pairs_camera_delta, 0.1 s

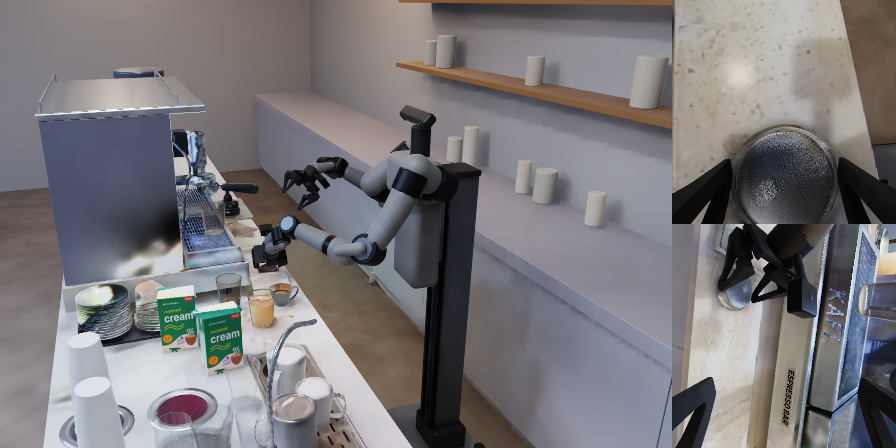R -150 -87 2135, -52 77 -37, -53 -63 -57, 89. L -230 140 2089, -15 52 84, 97 -9 23, 65. Base. Camera 873, 0 -94 -34

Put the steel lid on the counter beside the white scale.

R: position x=+0 y=+0 z=+1 | L: position x=+0 y=+0 z=+0 rotation rx=-0.1 ry=-0.1 rz=+0.1 grip=-3
